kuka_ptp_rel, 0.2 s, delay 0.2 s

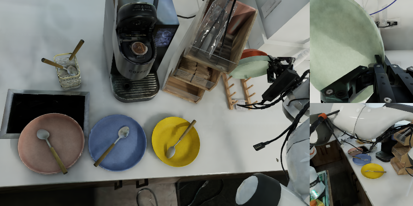R joints -38 44 -4 -71 91 137 -7, 753 -494 220, 93 7 -35, 36 -16 92, 7. Camera 300 201 864, 36 -27 -89, -10 -96 25

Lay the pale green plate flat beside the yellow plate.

PTP_REL {A1 0.09, A2 0.07, A3 -0.10, A4 0.12, A5 -0.27, A6 -0.03, A7 0.13}
GRIP(0.0)
